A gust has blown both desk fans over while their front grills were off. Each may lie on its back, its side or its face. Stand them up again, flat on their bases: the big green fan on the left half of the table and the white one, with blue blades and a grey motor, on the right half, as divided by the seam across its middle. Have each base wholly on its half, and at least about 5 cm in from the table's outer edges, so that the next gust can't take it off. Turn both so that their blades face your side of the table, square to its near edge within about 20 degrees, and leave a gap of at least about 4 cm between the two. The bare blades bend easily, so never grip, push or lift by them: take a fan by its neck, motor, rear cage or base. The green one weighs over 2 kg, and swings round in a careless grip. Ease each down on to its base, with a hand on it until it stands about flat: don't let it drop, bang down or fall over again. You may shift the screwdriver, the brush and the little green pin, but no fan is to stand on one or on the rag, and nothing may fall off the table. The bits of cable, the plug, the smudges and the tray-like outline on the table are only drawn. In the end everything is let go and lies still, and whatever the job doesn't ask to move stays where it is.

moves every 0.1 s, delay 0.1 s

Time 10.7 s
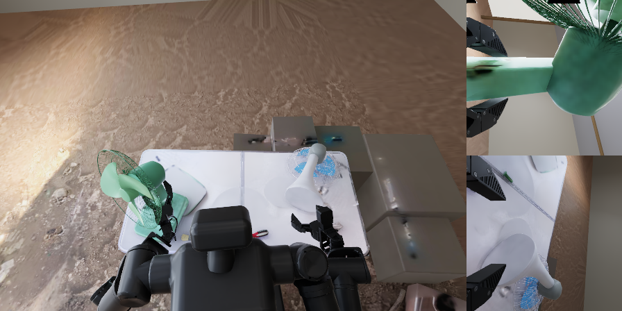C557 R569772360472557577594501533108e574723225 L403768392461471587591503542076e393760269

L499505496501498499490
L498506495501498499490
L498506494502498498490
L498506496
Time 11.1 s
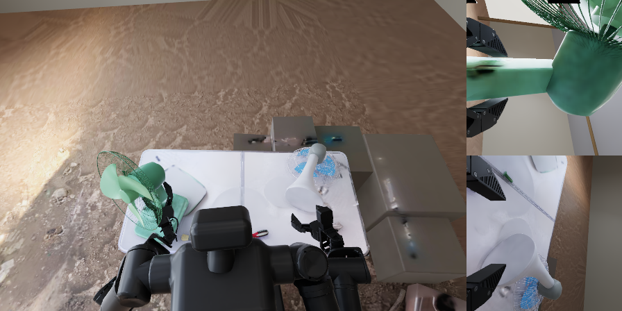C557 R569772360472557577594501533108e574723225 L403768390459467585590501543076e395761269

L499507499
L499506500
L499506500
L499506500
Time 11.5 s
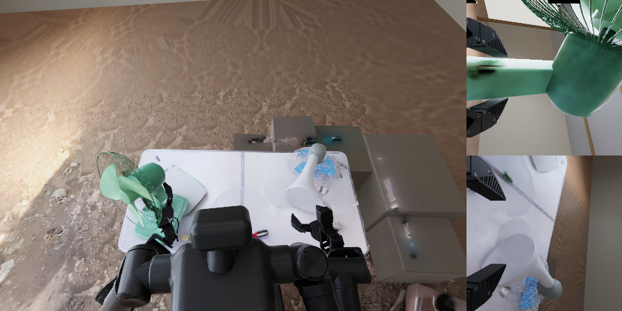C557 R569772360472557577594501533108e574723225 L403768390459466585590500544076e396762269

L499506500
L499506500
L499506500
L499506500
L499506500
L499506500
L499506500
L499506500
L496502505498497500490
L494499510498494500490
L491499520498490500490
L488499526499487500490
L489499528500486500490
